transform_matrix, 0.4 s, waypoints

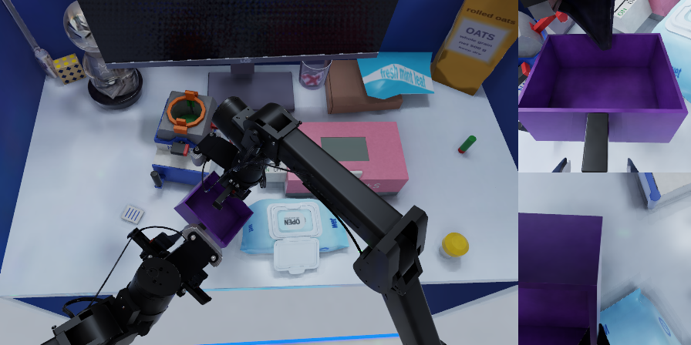R 340 37 128, -3 30 -95, 78 -59 -21, 3. L 237 117 152, 78 -32 -54, -60 -65 -47, 36. Camera 7 20 851, 46 -5 -89, -6 -100 2
right matrix: 0.625 0.780 -0.032 0.340 0.749 -0.588 0.305 0.037 0.219 -0.215 -0.952 0.128; gripper: 0.003
left matrix: 0.200 -0.599 0.775 0.237 -0.693 -0.646 -0.320 0.117 0.692 -0.473 -0.545 0.152; gripper: 0.036

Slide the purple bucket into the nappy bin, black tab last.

right matrix: 0.625 0.780 -0.033 0.340 0.749 -0.588 0.304 0.037 0.218 -0.215 -0.952 0.128; gripper: 0.000
left matrix: 0.192 -0.607 0.771 0.238 -0.687 -0.644 -0.336 0.115 0.700 -0.465 -0.541 0.153; gripper: 0.000
